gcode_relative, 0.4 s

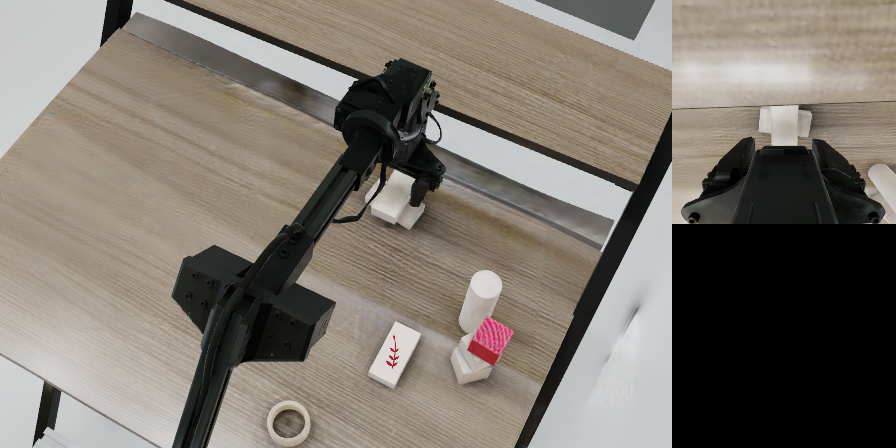R 452 15 69, -2 0 -100, 0 -100 0, 55. Camera 14 -162 841, 41 23 -88, 49 -87 0

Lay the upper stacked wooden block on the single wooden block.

G91 G1 X1.0 Y0.4 Z5.2 A0.0 B-0.1 C0.0 S55.7
